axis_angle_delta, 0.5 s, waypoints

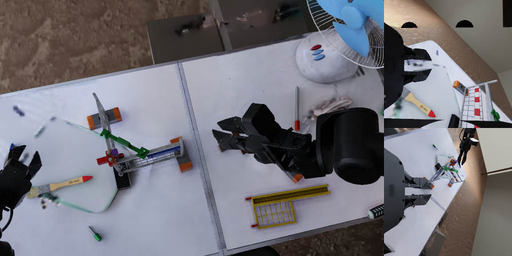R 425 -149 207, 58 43 -69, 60 -80 0, 18. L 575 340 71, 75 -21 -63, -59 -64 -49, 28. Camera 150 21 1112, 32 -11 -94, -33 -94 0

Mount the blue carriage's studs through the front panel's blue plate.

right position: 0.0 0.0 0.0; rotation: 0.24 0.90 0.38 0.1; gripper: 1.8
left position: 1.6 7.2 -1.7; rotation: -0.29 0.71 0.64 31.5; gripper: 2.9
